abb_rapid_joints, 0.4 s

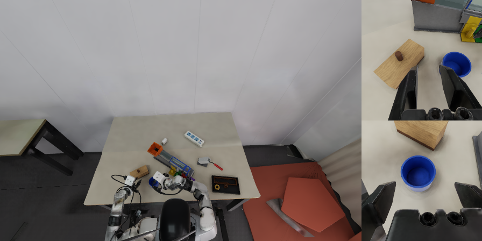R joints -72 -7 54 7 77 57 -26, 265 152 87, 33 62 -71, 89 -46 1, 80. L joints 23 63 40 -24 -53 47 -32, 260 274 126, 77 -31 -55, -39 -92 -3, 28. Camera -47 -39 1093, 65 4 -76, 3 -100 -3
T_ROB_R: MoveAbsJ [-71.8,-7.2,54.3,7.4,77.3,56.9,-26.1], vmax, fine, tool0;
T_ROB_R: g_MoveTo 80.4;
T_ROB_L: MoveAbsJ [22.7,62.6,40.1,-23.5,-52.9,47.2,-31.9], vmax, fine, tool0;
T_ROB_L: g_MoveTo 28.2;

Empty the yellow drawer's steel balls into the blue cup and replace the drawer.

T_ROB_R: MoveAbsJ [-65.3,-20.1,45.8,-11.2,89.1,62.2,-38.8], vmax, fine, tool0;
T_ROB_L: MoveAbsJ [10.2,68.3,22.0,-19.3,-49.9,42.8,-34.5], vmax, fine, tool0;
T_ROB_L: g_MoveTo 27.4;
